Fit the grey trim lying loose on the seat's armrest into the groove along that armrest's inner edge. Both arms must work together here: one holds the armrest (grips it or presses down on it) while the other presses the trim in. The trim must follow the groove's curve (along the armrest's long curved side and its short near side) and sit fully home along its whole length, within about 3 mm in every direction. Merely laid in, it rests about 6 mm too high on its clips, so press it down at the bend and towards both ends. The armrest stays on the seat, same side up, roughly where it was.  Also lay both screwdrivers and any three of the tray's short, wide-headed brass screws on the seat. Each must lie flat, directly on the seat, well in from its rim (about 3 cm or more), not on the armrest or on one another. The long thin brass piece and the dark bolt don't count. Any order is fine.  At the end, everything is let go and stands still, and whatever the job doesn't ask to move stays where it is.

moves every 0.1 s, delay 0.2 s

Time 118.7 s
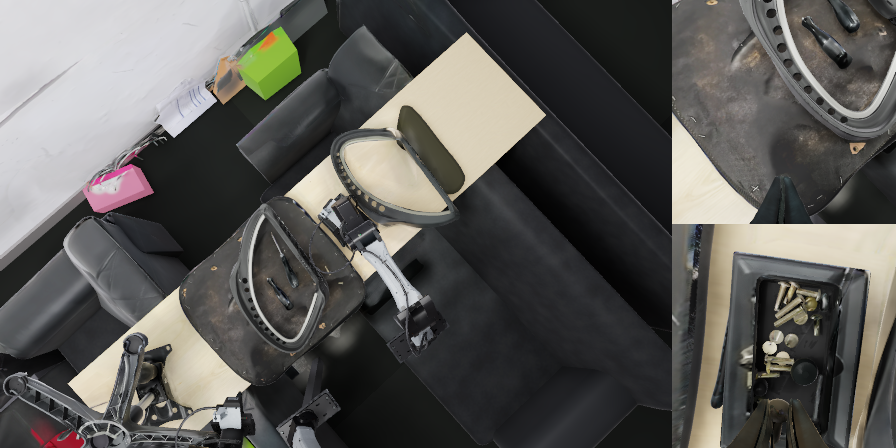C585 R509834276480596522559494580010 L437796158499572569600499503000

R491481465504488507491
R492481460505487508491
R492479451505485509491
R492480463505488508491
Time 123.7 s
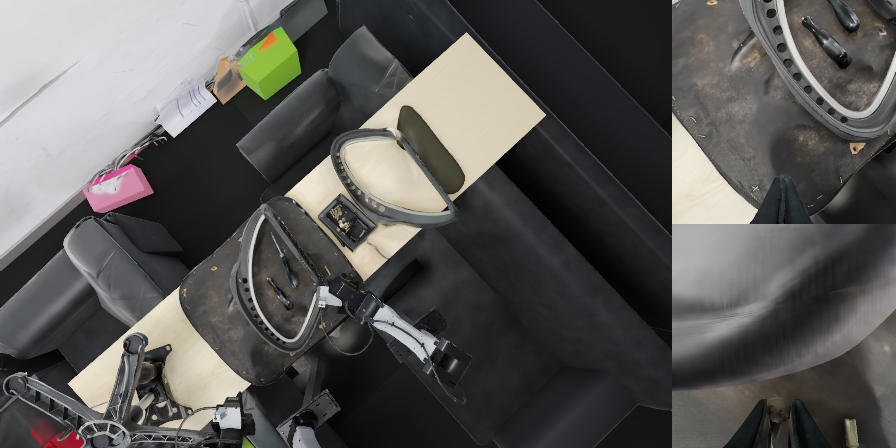C585 R502851220459591504507499600017 L437796158499572569600499503000

hold
hold
R500484502503500504500
R500469504506501509500
R512454509506504508500
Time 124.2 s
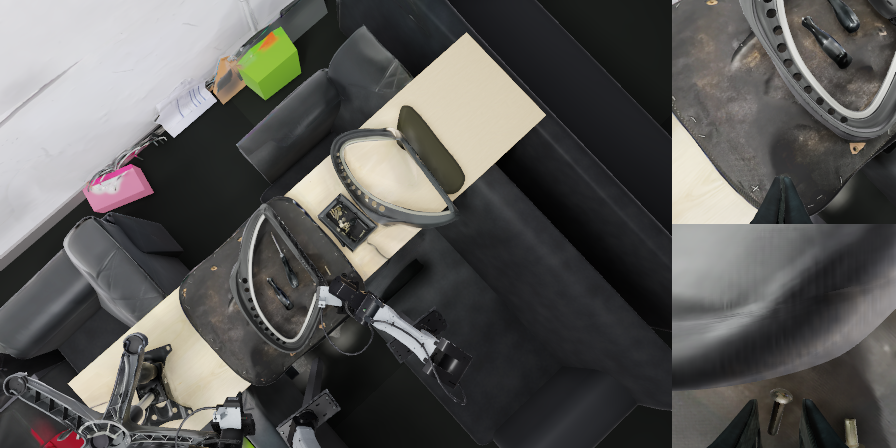C585 R502851220459591504507499600021 L437796158499572569600499503000

R526450512504508504500
R535450519503511502500
R535445526504513504500
R540448527504513502500
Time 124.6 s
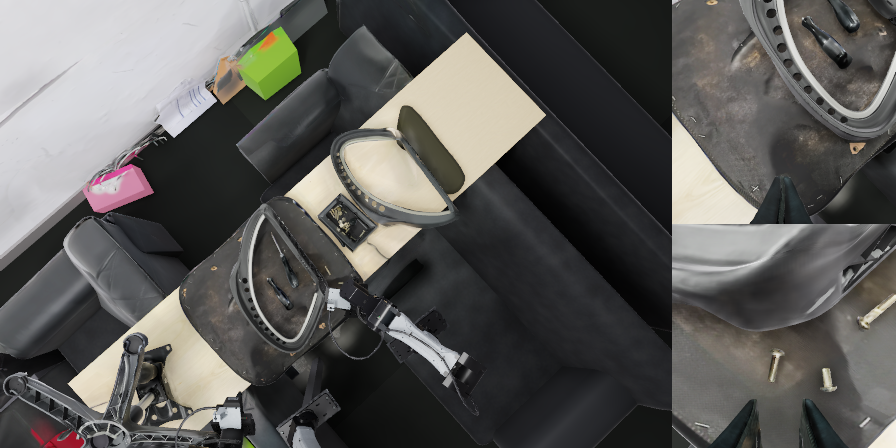C585 R509838220454588510513496599021 L437796158499572569600499503000

R542452526504513501500
R544454525504513500500
R546455524503513499500
R546456527501512498500
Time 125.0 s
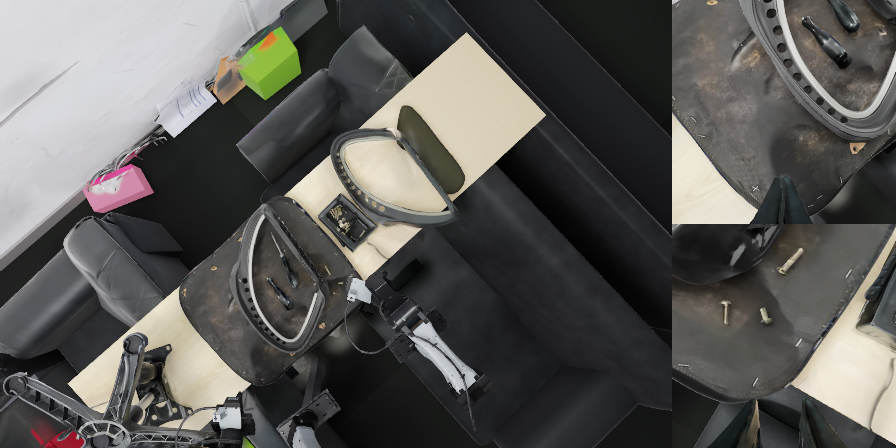C585 R524824228457588519531495595021 L437796158499572569600499503000

R546458529499512497500
R534470528497508497500
R521482522497504497500
R513490516497501498500
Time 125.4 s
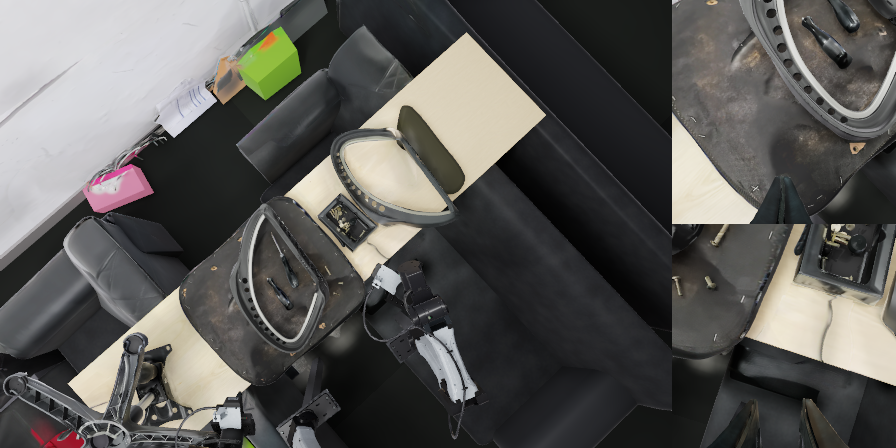C585 R541811235464590525549496587021 L437796158499572569600499503000

R510491513497501499500
R509492512498501499500
R508493510498501499500
R508493509498501499500
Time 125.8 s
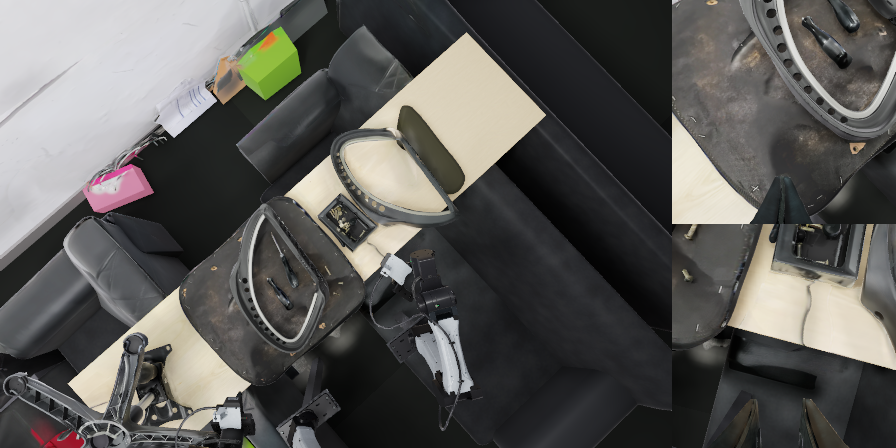C585 R546808239467592522553498585021 L437796158499572569600499503000

R507493509498501499500
R507494510498501499500
R506495508
R504496506
